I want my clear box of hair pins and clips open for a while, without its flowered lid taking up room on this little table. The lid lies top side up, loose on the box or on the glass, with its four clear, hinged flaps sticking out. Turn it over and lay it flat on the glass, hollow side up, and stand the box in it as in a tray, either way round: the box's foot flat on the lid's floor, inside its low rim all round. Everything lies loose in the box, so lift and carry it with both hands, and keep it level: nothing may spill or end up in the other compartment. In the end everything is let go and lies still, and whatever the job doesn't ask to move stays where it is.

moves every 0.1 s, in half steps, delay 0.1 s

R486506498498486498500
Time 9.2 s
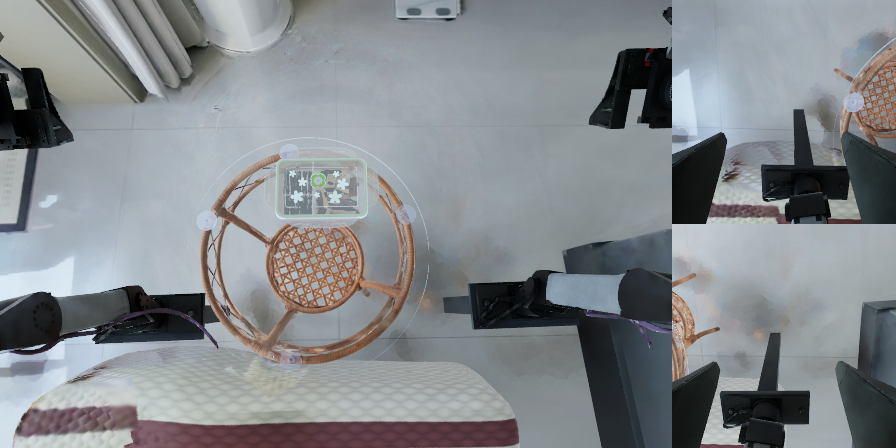C578 R609639325498588547600501503087 L386639316495586550600503505087

R471512494498470498500
R449522489497448496493
R431524487499432496493
R414522482506414497491
R406522481514404498494
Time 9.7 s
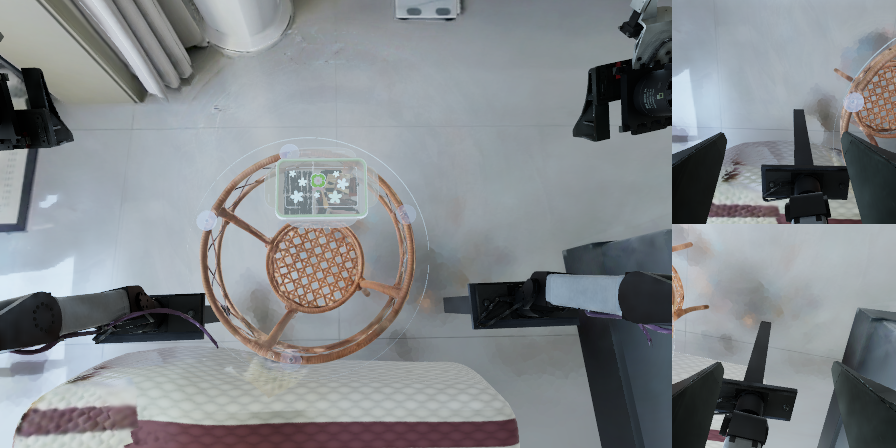C578 R603644324489591541596499528080 L386639316495586550600503505087

R400524478520398501491
R400526478522394501494
R398528476528394504491
R398528478531394506494
R397528474537396509491
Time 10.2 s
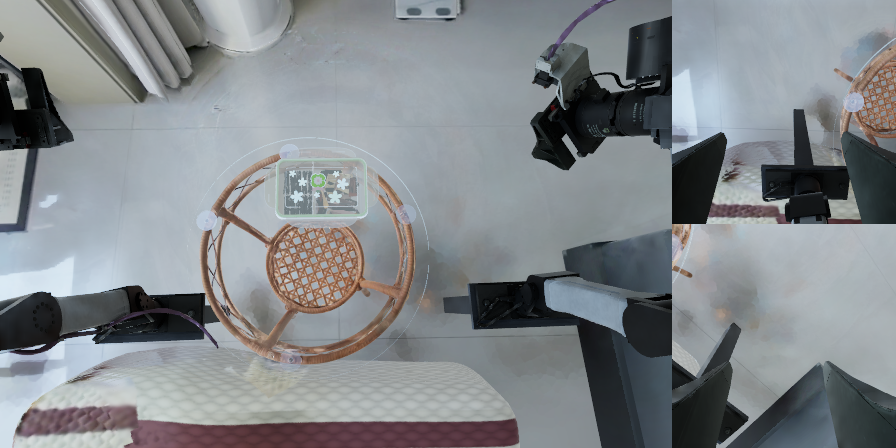C578 R587651321469588536565492576068 L386639316495586550600503505087

R397528474541396512494
R399530472546400514491
R399530472550402517494
R399532468554404517491
R400534466558408518494
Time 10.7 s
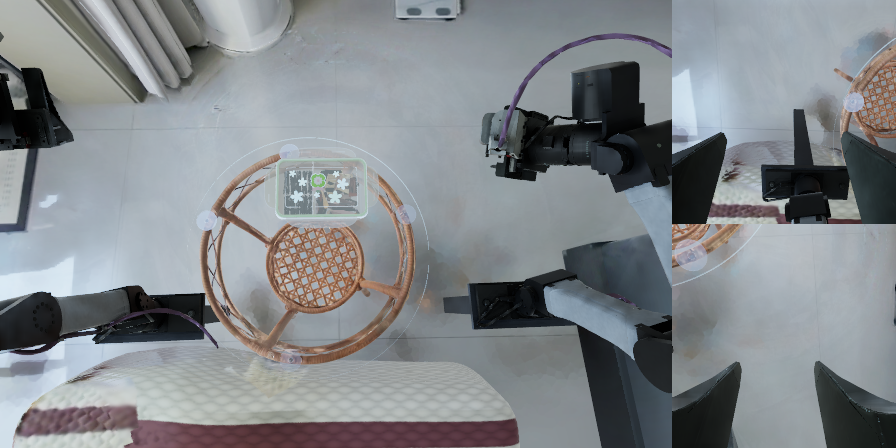C578 R567662319441575530504466594053 L386639316495586550600503505087

R402536465562412520491
R406538463564416521494
R408542461567420523491
R412546462569424524494
R419550459569430524492
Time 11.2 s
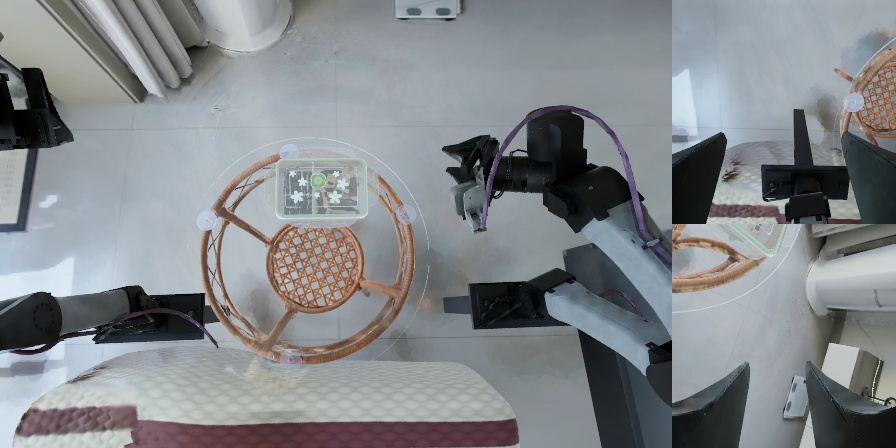C578 R550671318421557524469431565041 L386639316495586550600503505087

R425554460571434524495
R435562459558446520494
R447572459546456514500
R458570464525470507500
R468570469508482501500
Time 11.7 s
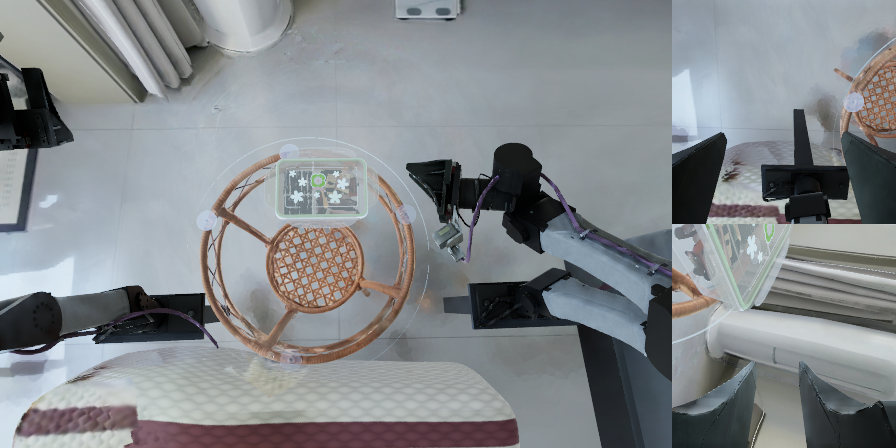C578 R534683316407532515468405507031 L386639316495586550600503505087

R481544477498490500500
R490524483496494499500
R495506489
R497502490
R497504490
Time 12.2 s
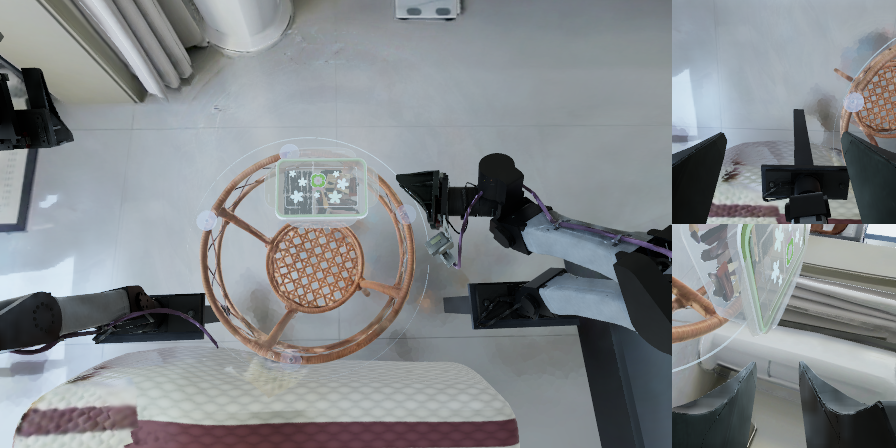C578 R531689313406532511468405503031 L386639316495586550600503505087

R497502490
R497502492
R499500496
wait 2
R487518508
R475534521
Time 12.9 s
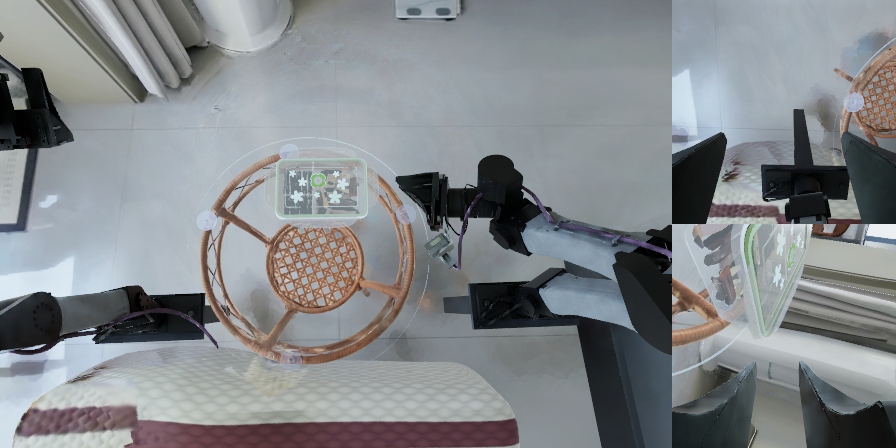C578 R531690313406532510469405502031 L386639316495586550600503505087

R469552518494500499500
R466546516
R461528517
R459520519
R462504525502506500500
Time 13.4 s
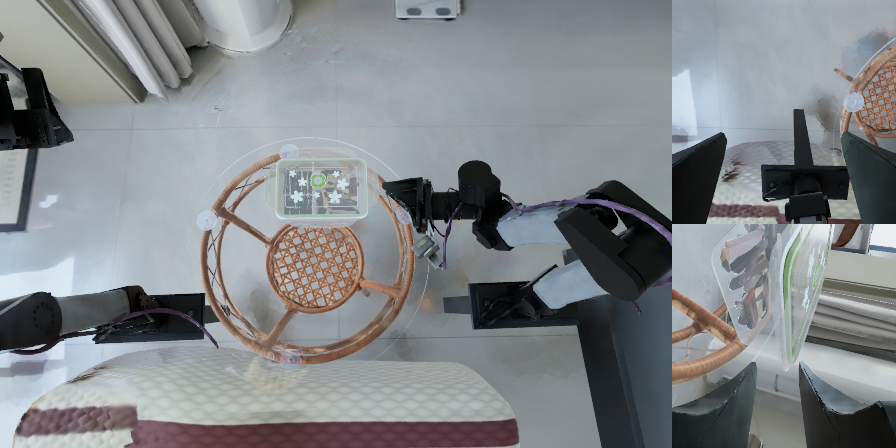C578 R525700312405532506468405504031 L386639316495586550600503505087

R466500526502506500500
R476494525504506501493
R483492524504506501493
R489490525504506503472
R489488523504506503475
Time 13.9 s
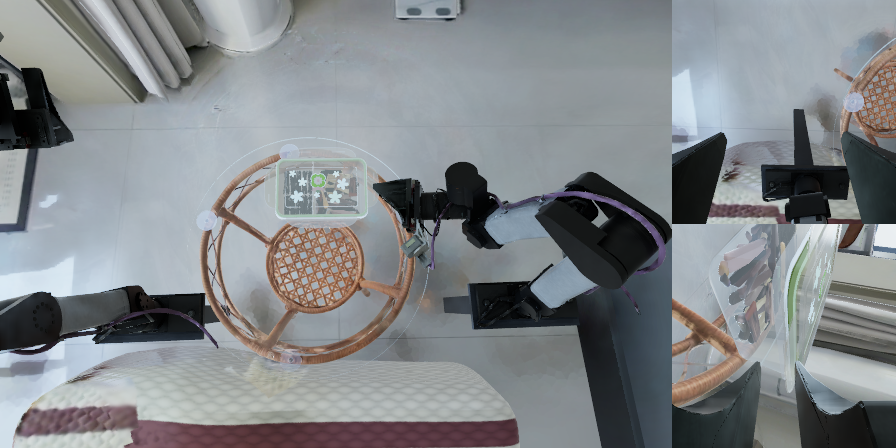C578 R520702313406533506468406504017 L386639316495586550600503505087

R491492521502506500491
R493496519502506500495
R493496519502506500495
R496496516
R498496512
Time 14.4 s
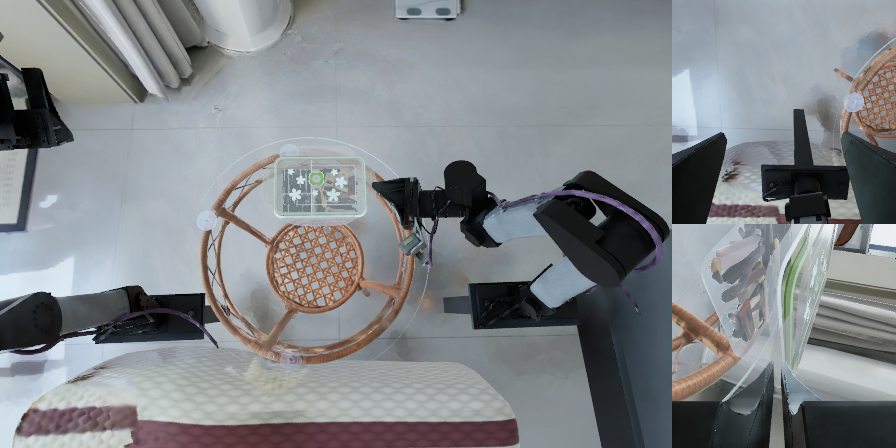C578 R519701314405532507468405503005 L386639316495586550600503505087

R499498508
R499498504
hold
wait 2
R496470499
R492440501
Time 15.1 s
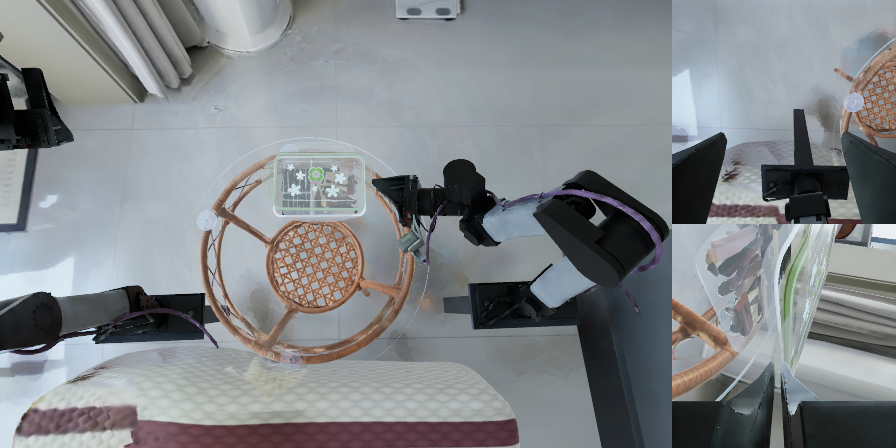C578 R519701316406532509468405504005 L386639315495586550600503505087

R484402502
R471372504507498507496
R453358508511498512496
R441364506511498512496
R427384502509500509496
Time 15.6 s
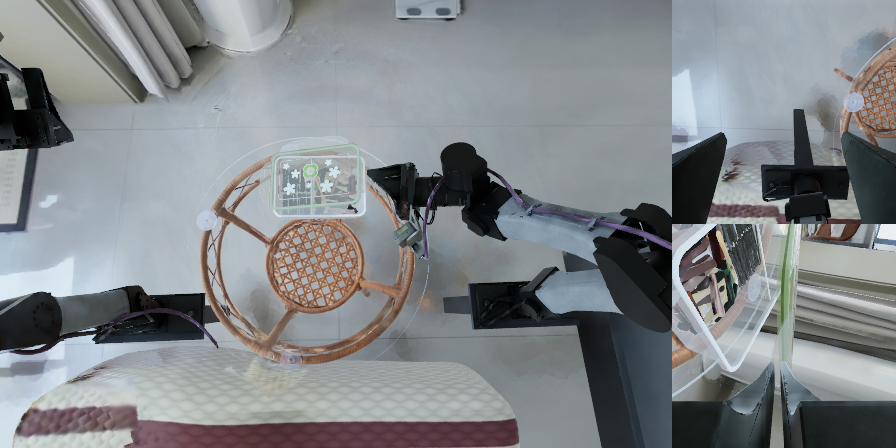C578 R514685316407535508465407507004 L386639315495586550600503505087

R419396501507500507497
R413404502505502507497
R410412506503504504497
R406430508
R404438509
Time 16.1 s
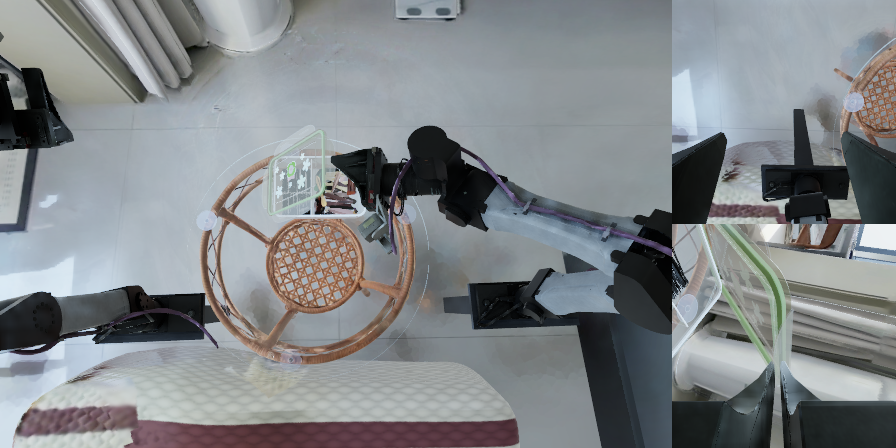C578 R496666315406534507467406504004 L386639315495586550600503505087

R398446508504504503497
R394454508503504504497
R392458508503504504497
R392462506
R404438505503504504497
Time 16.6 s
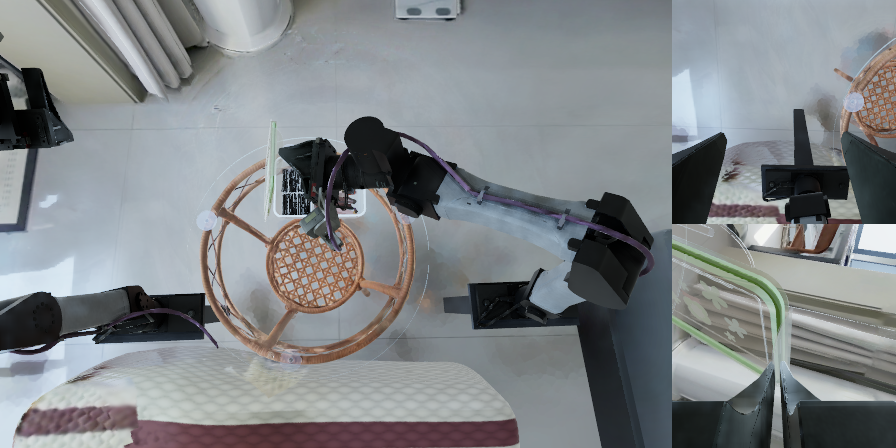C578 R473659316406534507466406504004 L386639315495586550600503505087

R417416505503502504497
R447388505503504506497
R469372504501504510497
R499400480475512507497
R518434460449518505497
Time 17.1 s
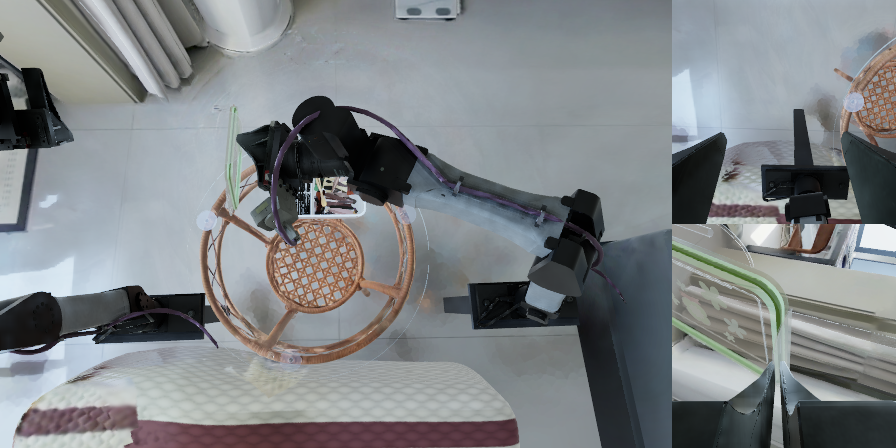C578 R460644316407536509464407507004 L386639315495586550600503505087

R533468438425526502497
R544458425415532505497
R553438422410540510497
R557434421408544512497
R557450423406546509497
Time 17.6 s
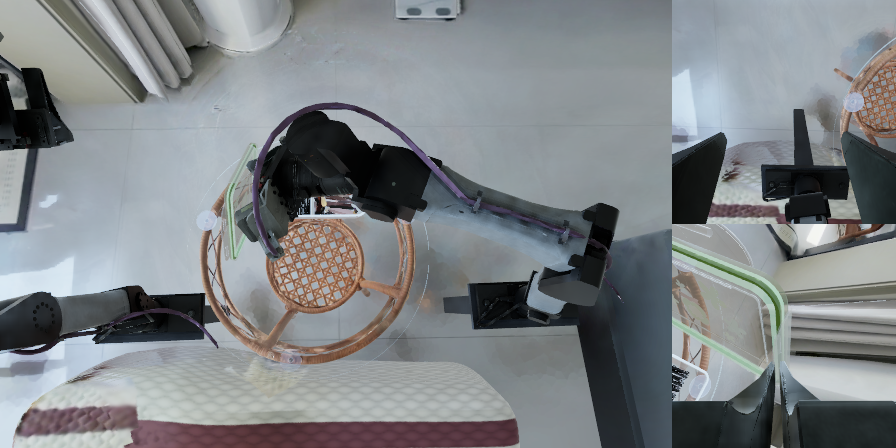C578 R465646305411546506463422550004 L386639315495586550600503505087

R557474425402546505497
R557496425401548501497
R557510425400550497497
R555516425400552497497
R555516425402552497497
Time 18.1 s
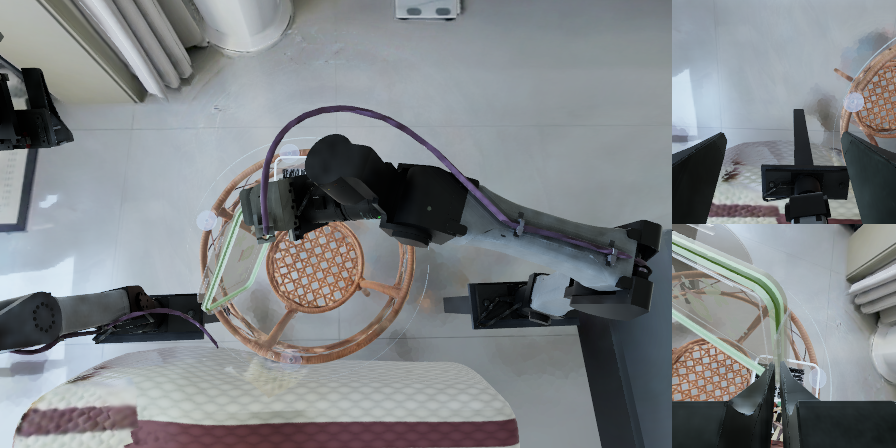C578 R475644288414551505488471595003 L386639315495586550600503505087

R556518429402554497497
R554520431404556497497
R551524434406558495497
R549526436406558495497
R546530444407560498497
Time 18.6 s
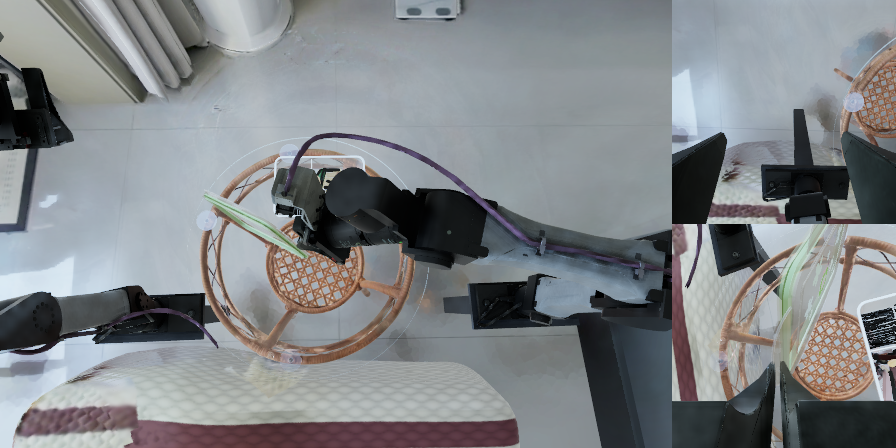C578 R485653274419559501523530593003 L386639315495586550600503505087

R546532446407560498497
R550554444406560491498
R545554452408562492498
R546548462410564492498
R548544470412564492498
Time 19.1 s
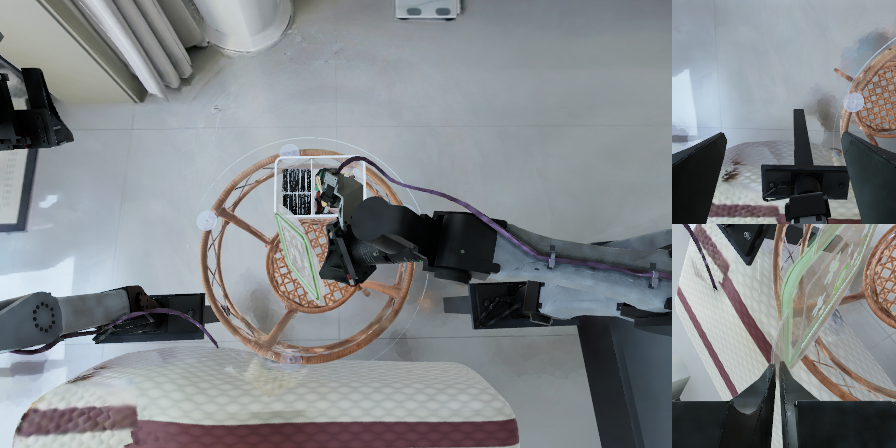C578 R493663266423564499554565554003 L386639315495586550600503505087

R563568480428550492498
R572576490448538495498
R582586493470520500498
R583596501484512502498
R578616503492504501498
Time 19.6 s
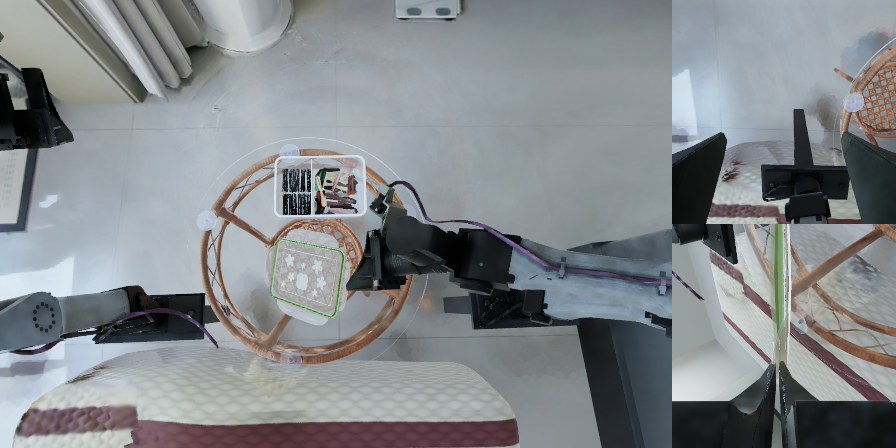C578 R507680261425566498566575505002 L386639315495586550600503505087

R570628501
R557620500
R545616498497496496498
R535598497497496496498
R529582494499494494498
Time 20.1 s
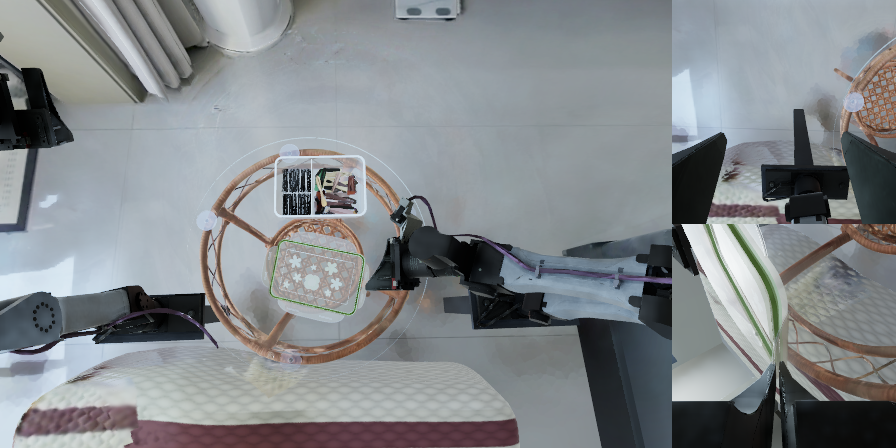C578 R516703262424564498564576500002 L386639315495586550600503505087

R525560495501494496498
R521550497500494498498
R521534497
R523528497501496494499
R527526496501496492499
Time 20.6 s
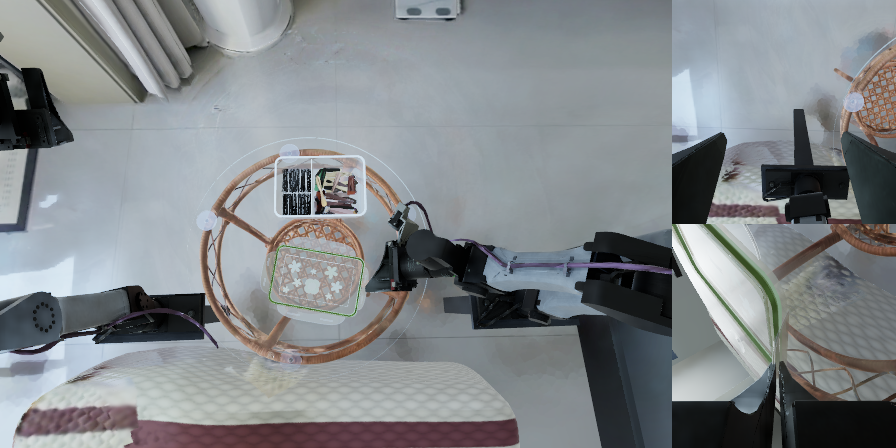C578 R516710262423563496563577500002 L386639315495586550600503505087

R527526498503498492499
R527526498503498492499
R527526498503496492499
R525524497503496492499
R518520498503496494499
R514516500505498495499
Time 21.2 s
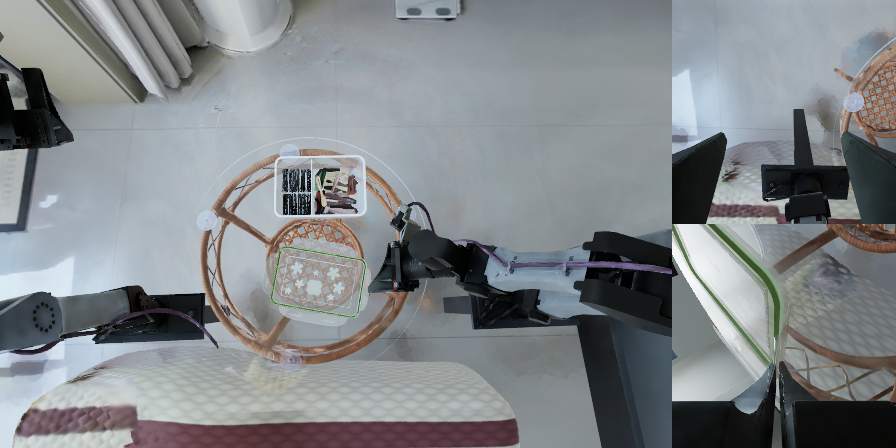C578 R518711262423564496564577499002 L386639315495586550600503505087

R510512499
R506508501
R504506501
R504506503
R504504503
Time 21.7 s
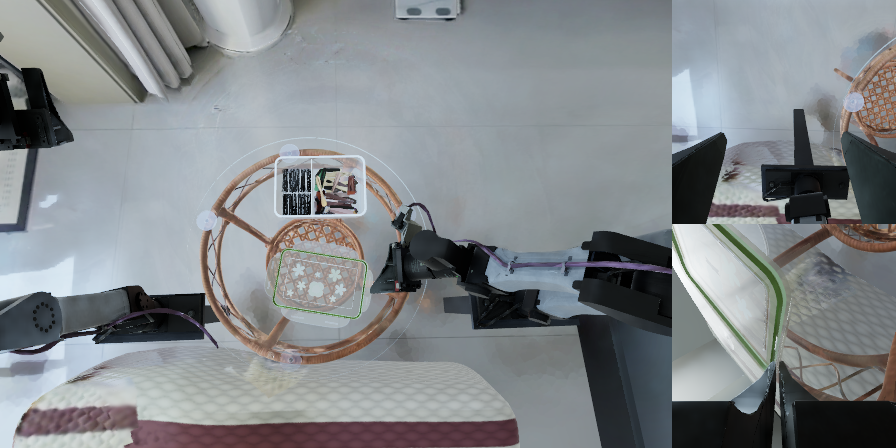C578 R519712261424565495565576501002 L386639315495586550600503505087

R502504502
R502502502
R501502504
R501502506
R501502504
R501502504
R501502504
R499502504
R499502504
R499502504500502500517 L524512499496500497500
R499502504500502500517 L551526499490502497500
R496496501498500502512 L585544497485500494490
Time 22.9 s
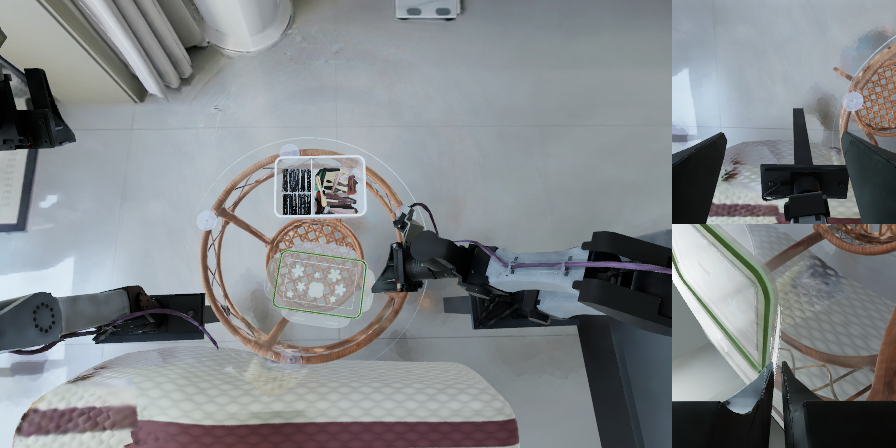C578 R520714262425566497566575502011 L388640316496587549600502504087

R488488498 L603552496483498494490
R500464498 L616560493481494493487
R512440502 L620562494481490493492
R509396519497498496500 L622568496479488493488
R495356536497498492500 L621576500475488493492
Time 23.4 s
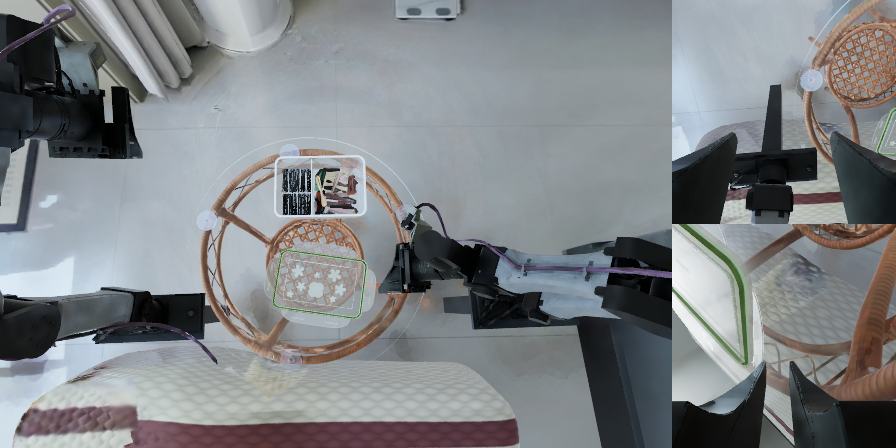C578 R525715261430571497571570502017 L410650314503593537600498497071

R456322575501496494507 L621582500473488492488
R425310605504496499507 L623584500475488493492
R418342630505494493507 L624586496475490491488
R425380639504494486500 L626588495473490490492
R425418649504494482506 L622594490471492490488
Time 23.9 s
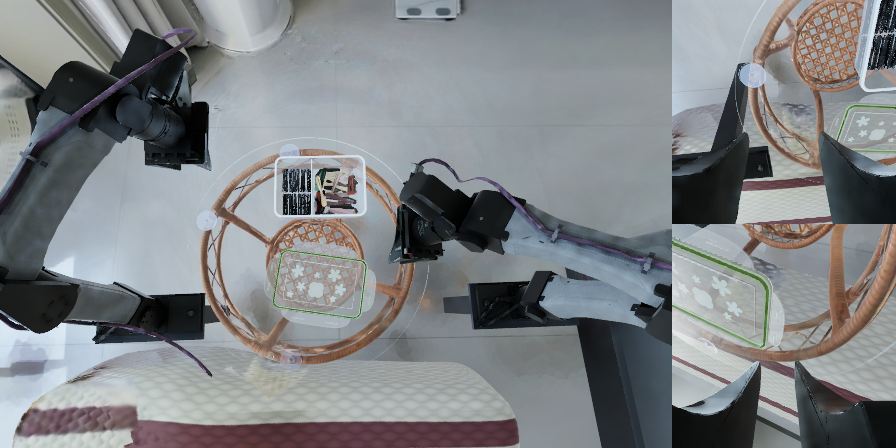C578 R529694278461592495592539500026 L438668314507598520600494498050

R424438657507494481500 L622598490471494488492
R425468651508496483505 L607600486471494488490
R430492642508498485500 L593600484471496488494
R444508603509502495500 L563586484479496493500
R450514574507504507500 L542574486486496496500
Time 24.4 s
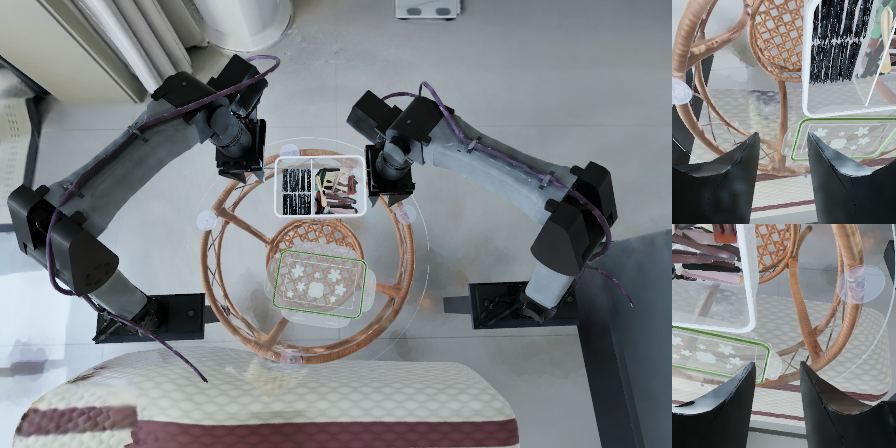C578 R522692304488599494599512505033 L458686314512599506599488500036

R458494543506506515500 L522544487492496497500
R456476528503508521500 L512524489494498499500
R455464522503510523500 L507512491
R453464520503510525500 L507510493
R453464518501510524500 L507510493
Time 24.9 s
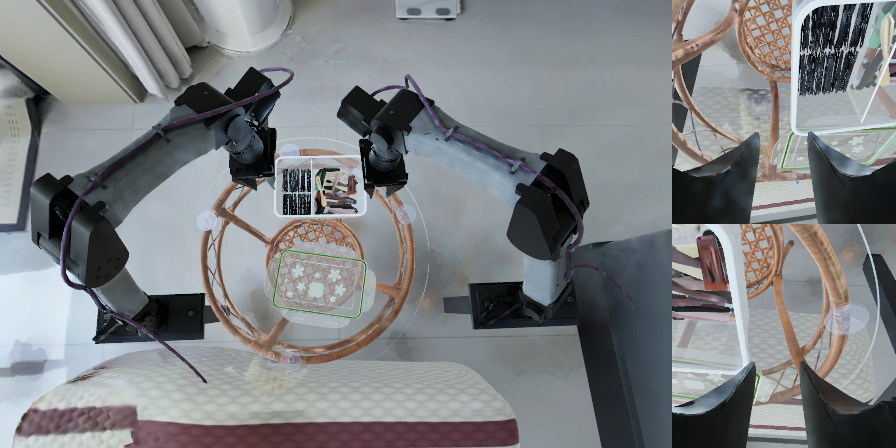C578 R522698310497600496600504508033 L462694313513599502599486502036

R453466518501512524500 L507510493
R460470513499510520500 L507510495
R471480502496508516500 L504508497
R482488496495506509500 L502504498
R491494495495502505500
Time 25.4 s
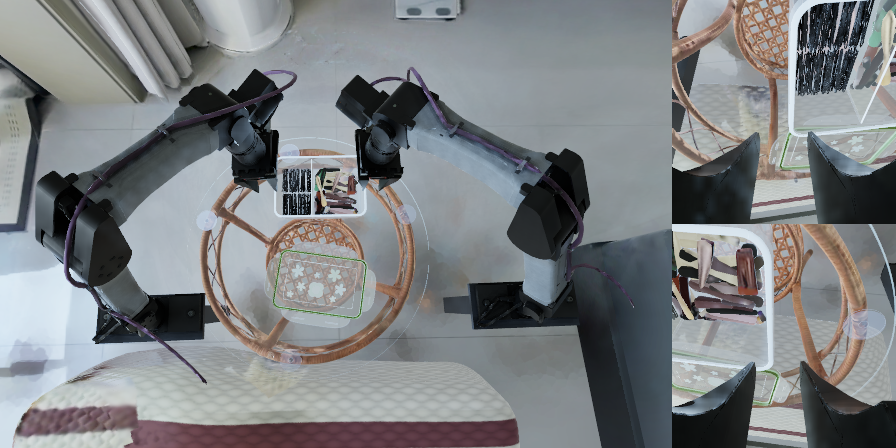C578 R517695313489599498599512505033 L463695312513599500599487503036

R494496499
hold
hold
hold
hold
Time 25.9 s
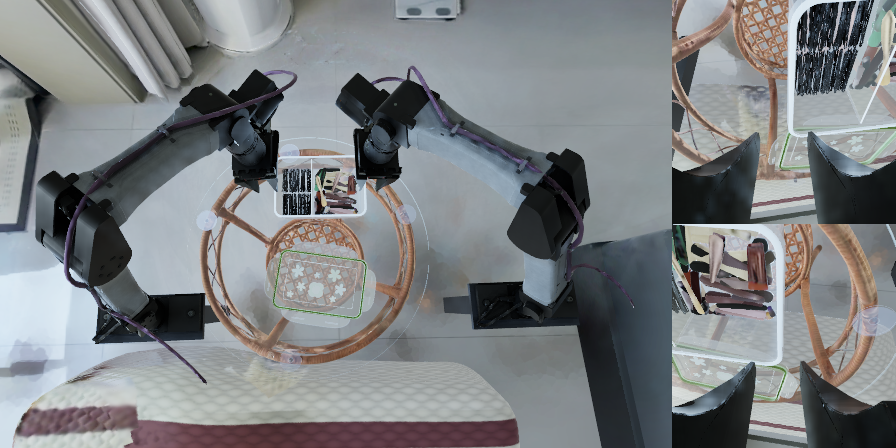C578 R516694313486599497599514504033 L463695312514599500599486503036

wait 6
R499518510 L509518509
R495534520 L517538521
R494550517 L516554514
R493556509 L511556508
R496548497500500500495 L506540499498500500493
R504548488497500496495 L502532498498500500493
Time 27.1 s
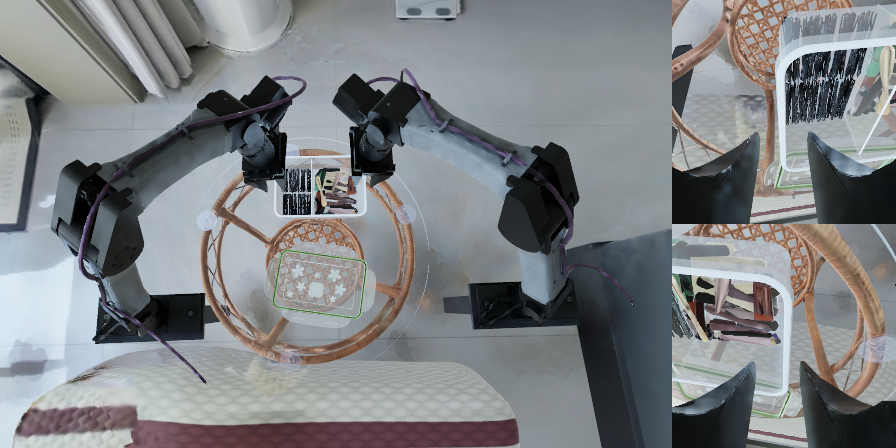C578 R513700317484599499599516503032 L466704314514599501599486502034

R508540485495500493492 L502522498498500500491
R508532485497498496495 L500516498498498502494
R508524485497498496491 L500508498498498502491
R508518483497498496493 L500504500500500500494
R508516485
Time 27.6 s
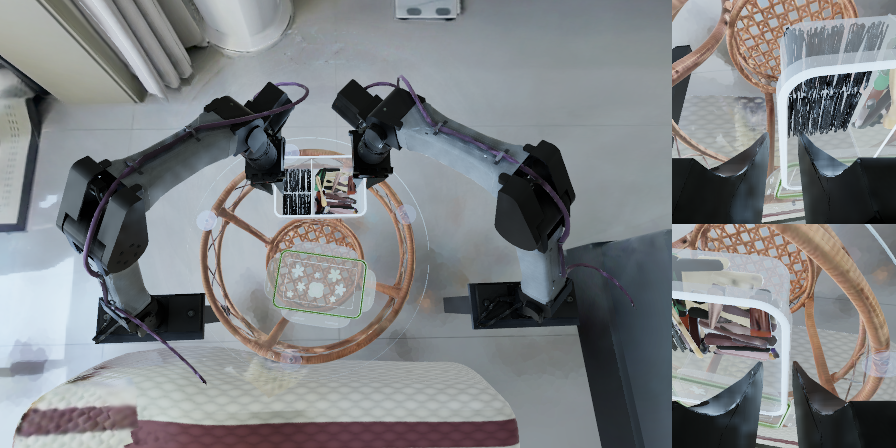C578 R513704317484599498599516503021 L467708314514599500599486502021

R506516485
R506516485
R506512487
R503508492498500498482 L500500500500500500482
R501504496500500500482 L500500500500500500482
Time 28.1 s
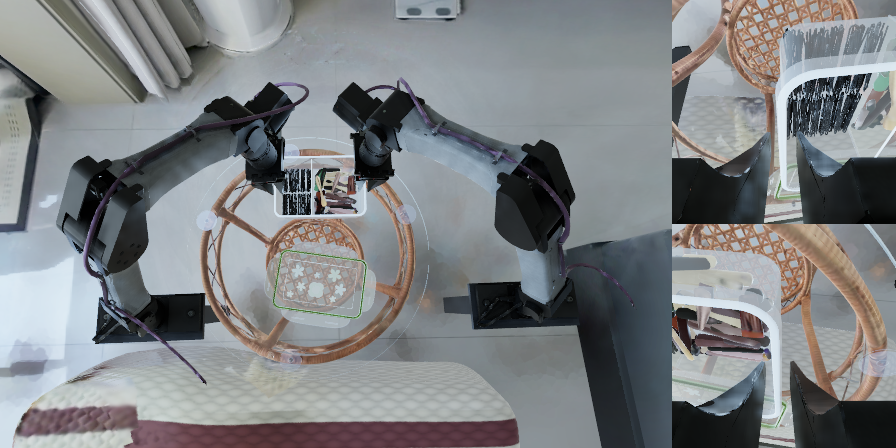C578 R514706316486599497599514503012 L467708314514599500599486502012

R500502498500500500494 L500500500500500500495
R501502496500500500494 L498500500500500500495
R500502498500500500494 L498500500500500500495
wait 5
R501480494 L499480496
R499460490 L499460490
R499442464 L502444468
R498426441502502502494 L503428446502502498495
R499424419505506505494 L505426430507506495495
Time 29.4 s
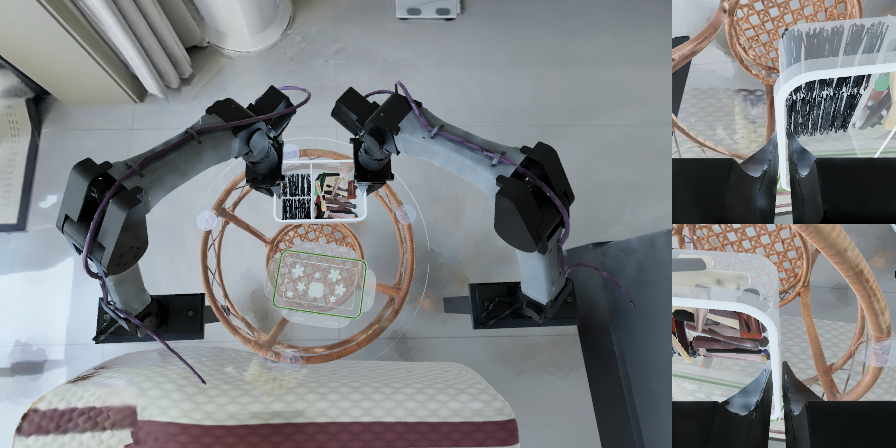C578 R514705312488599494599512502007 L467707310513599497599487502006

R499426403507510505494 L507432418509508493495
R499442391507514505495 L504448412509510495495
R497454389505514505495 L502458411507512495495
R499464387505516505495 L502468411507514495495
R499468389505516505495 L504472412507514495495
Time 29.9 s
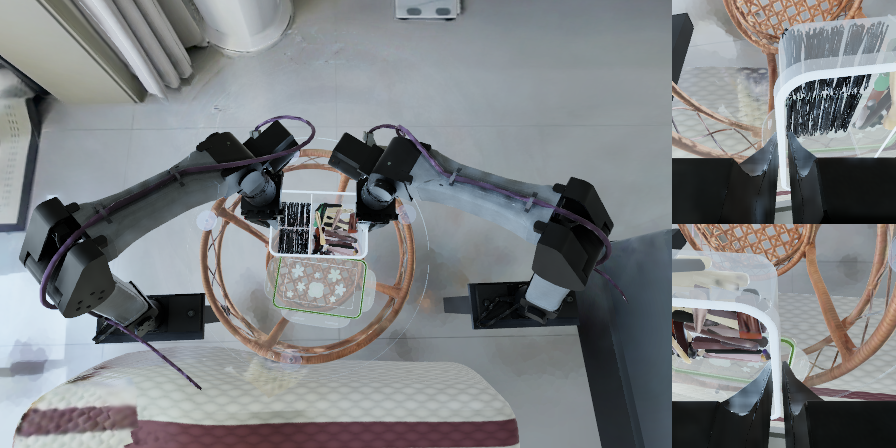C578 R515698289488599495599512496006 L467699291512599496599488496006

R501474391507516505495 L504478410507514495495
R502478395508514503495 L504482412507512495495
R502488409508510503495 L505494420507508495495
R502496424508508503495 L503502430505506495495
R502508454508506503495 L502514456505502495495
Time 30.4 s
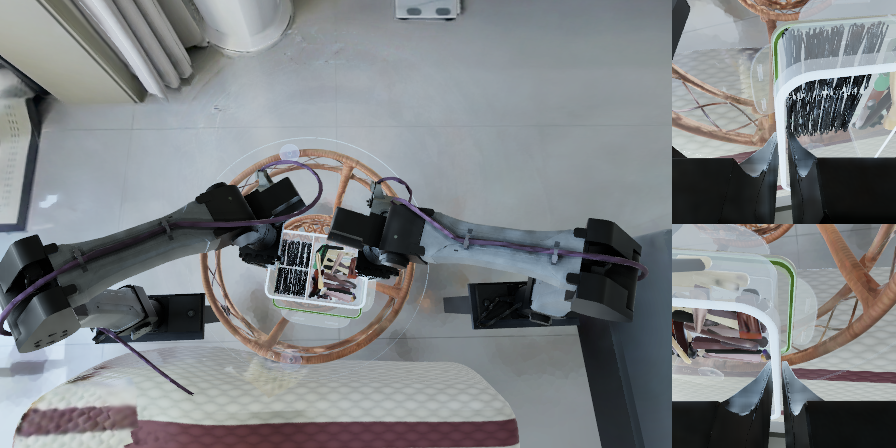C578 R515698265488599497599512488006 L467700271512599496598488488006

R501514478505504505495 L501520476505500495495
R501504496507502505495 L501508494504500497495
R502490502506500503494 L500494500
R501482504 L502488502
R501482506 L502486502
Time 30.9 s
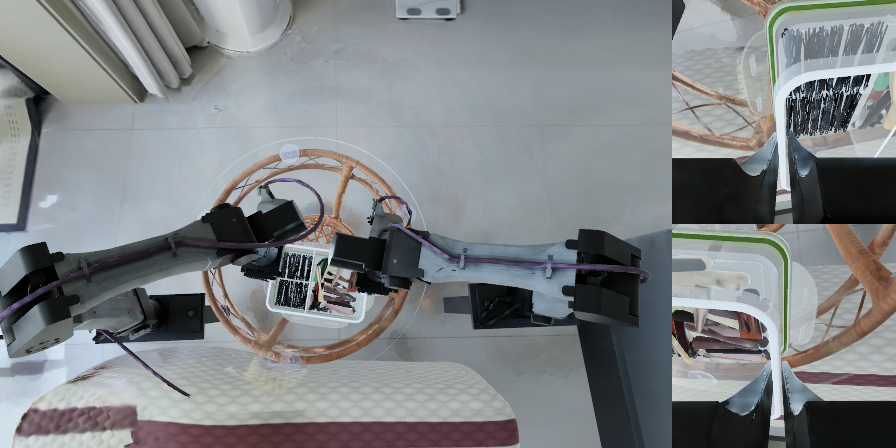C578 R515703260487599498598513487006 L467704266512599496598487487006

R499482506506500503494 L501486504
R499482506506500503494 L502488502
R499482506505500505494 L503488504
R497482504 L504490503
R498486502 L504494501
R498490502 L502496500
R498492502
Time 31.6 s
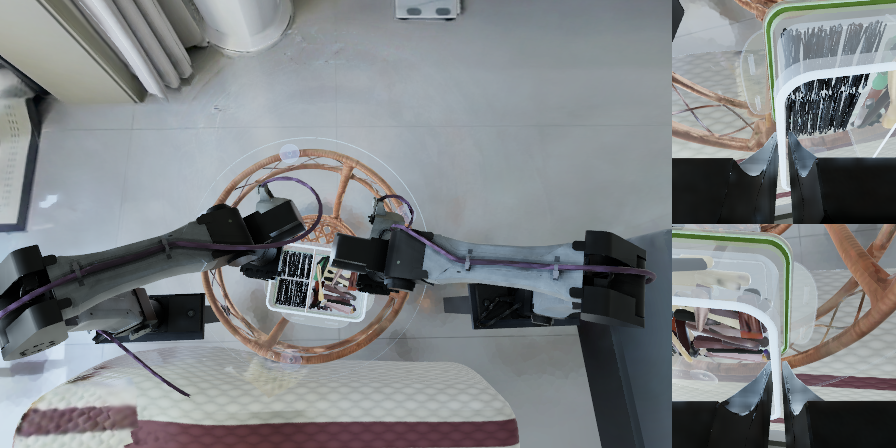C578 R515701261486599500598514487007 L468703266514599498598486486006

R498494502
R498494502
R498496500
R496496499
R496496499
R496498499
R496498499
hold
R496502497 L498504500
R492504497 L494506499
R492510497 L494512499
R494516497 L494518499
R494516497 L492518497
R494520497 L490522497
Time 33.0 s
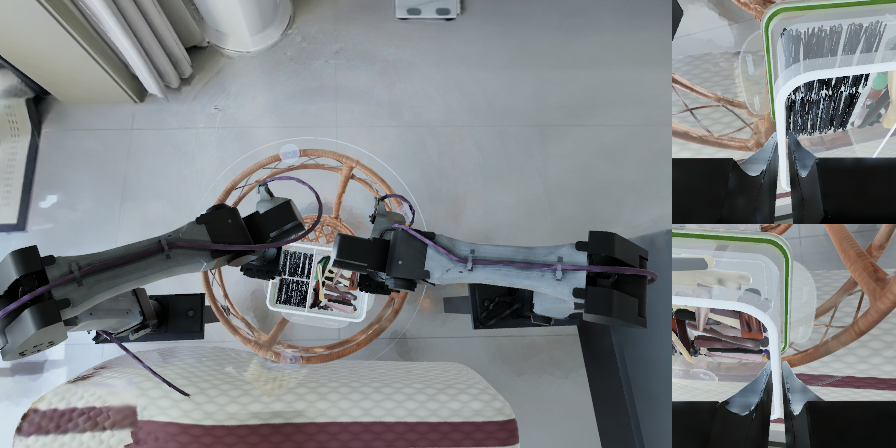C578 R515701261486599501598514487007 L468703266515599498598485486006

R495526495 L490526497
R495526495 L490528497
R495526495 L490526497
R497522496 L490522497
R497522496 L490522497
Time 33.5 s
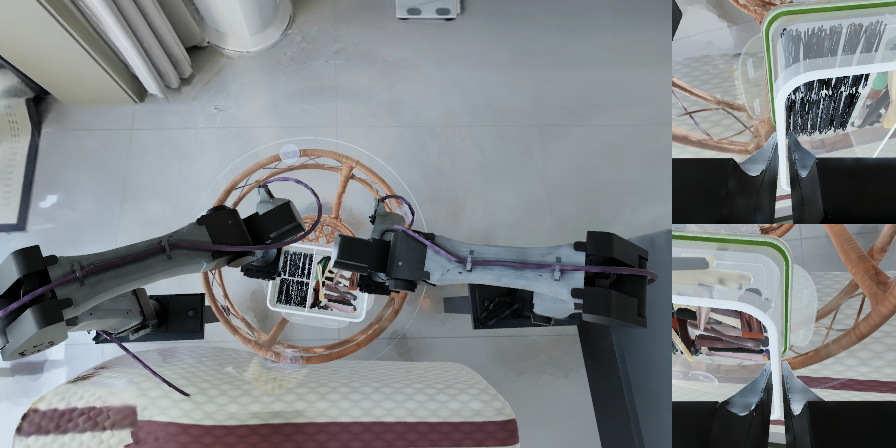C578 R515702261485599501598515487007 L468704266515599499598485486006

R497520496 L490520497
R497520496 L490520497
R497520496 L492520497
R495520495 L490516497
R495516495 L490514497
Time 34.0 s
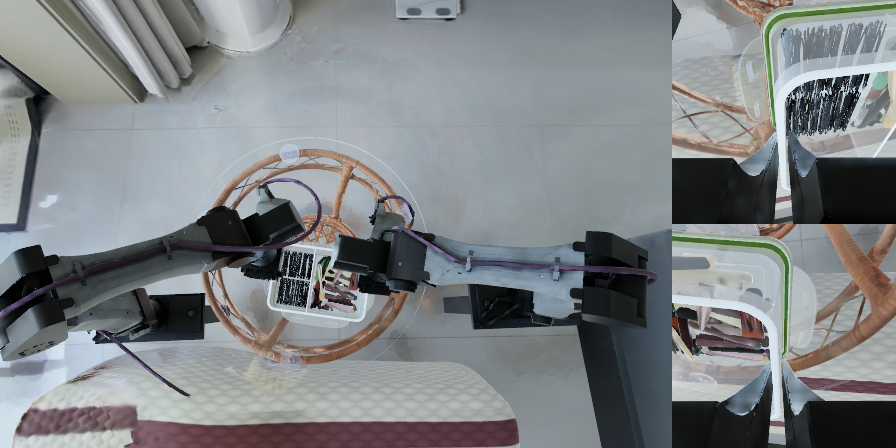C578 R515703261485599502598515488007 L468705266515599499598485486006

R499512496 L494510497
R500508498 L496506499
R502506498 L498504500
R502506498 L498504500
R502506498
R502506500
R502504500
R502504500
R502504500
R502504500
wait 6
R502502502500502498536 L500500500500500500537
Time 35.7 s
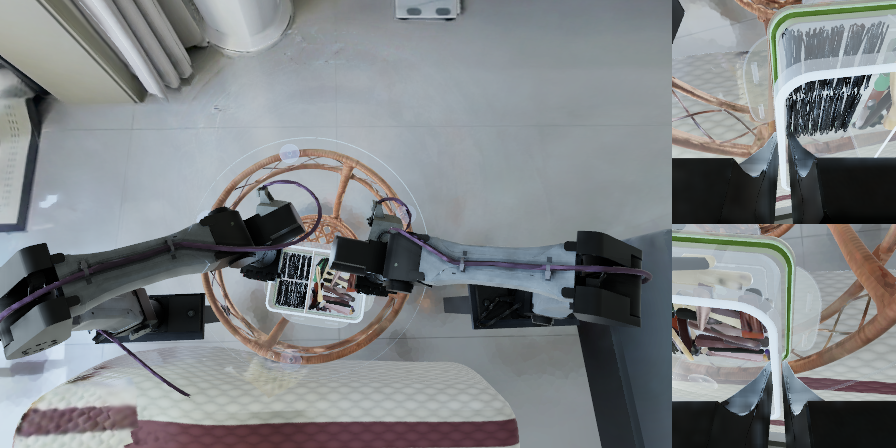C578 R514704260485599500598515487007 L467706266514599498598486486006

R502502502500502498536 L500500500500500500537
R502500502500502500526 L502496500500498500526
R500494502 L508490503
R502494502 L510488503
R502494500 L510490503
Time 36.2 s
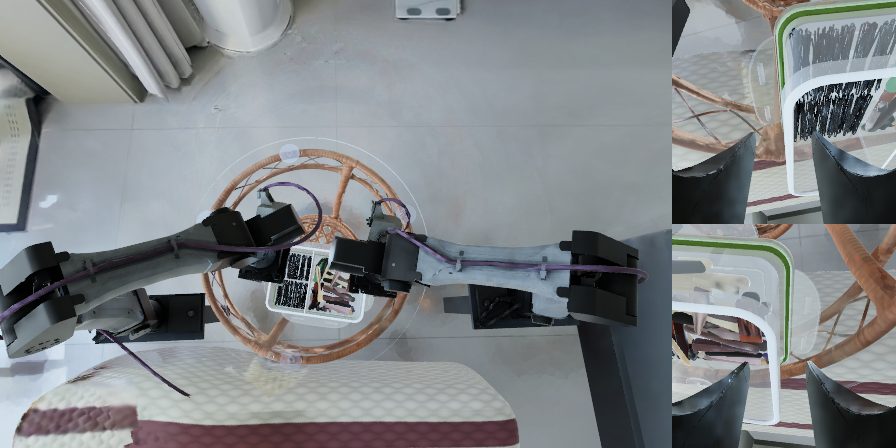C578 R514705260486599500598514487042 L466708265512599497598488484042

R500494500 L510490503
R500492502 L507490505
R498492502 L507490505
R498488500 L508486503
R500484500 L506482503
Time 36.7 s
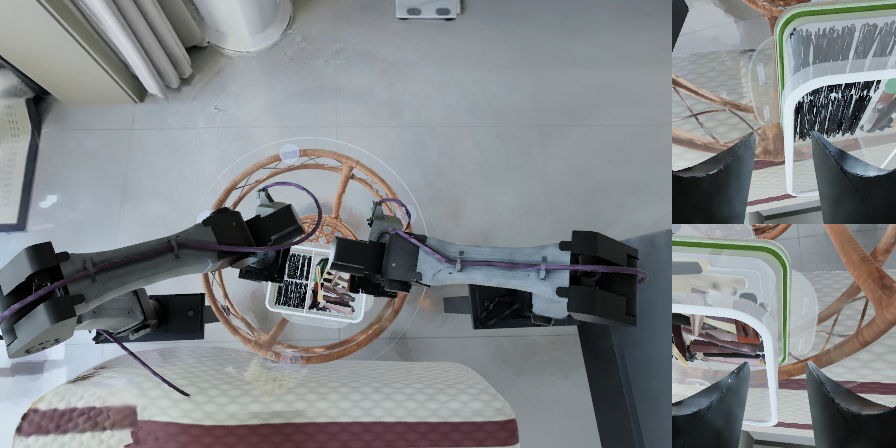C578 R514705260486599500598513487042 L466708265512599497598487486042

R504464501 L501464504
R508448499 L496446503
R508422499 L493424507503502494500
R502400502501500508500 L488410511503502492500
R504392503503500510500 L478410513503502492500
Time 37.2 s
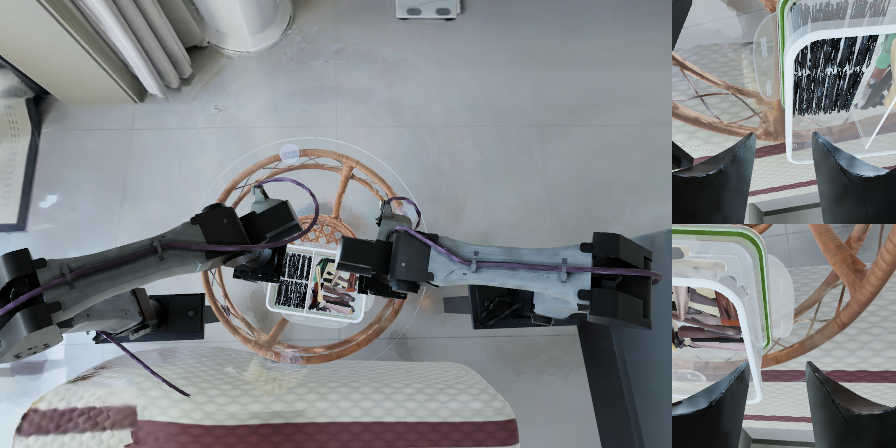C578 R519699259490600499599510486042 L464698265511599496598488486042

R510398499503498510500 L470414514503502492500
R514420500501498510500 L468434512503504494500
R514436500501498508500 L472452512503504494500
R506458501501498508500 L483474508503504496500
R494472503501498508500 L491486505501504496500
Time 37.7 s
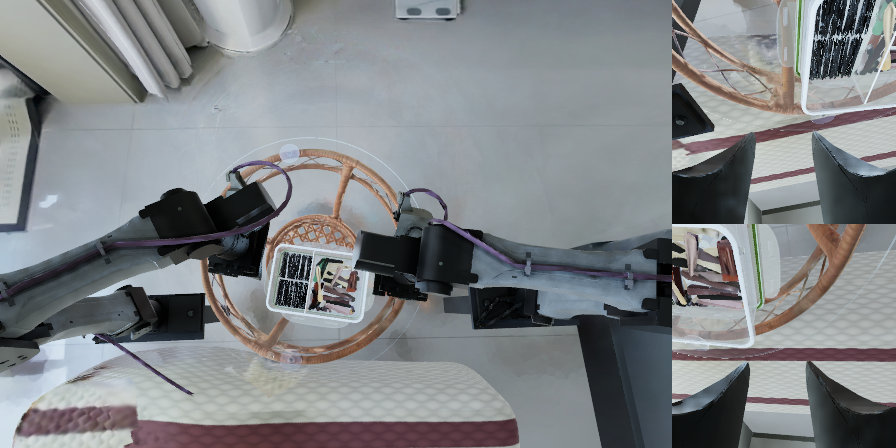C578 R525684258488599500598512486042 L458684267513599498598487487042

R489480505501498506500 L497492504
R489484505 L499494504
R489484505 L499494504
R489484505 L500494502
R492488503 L500494502
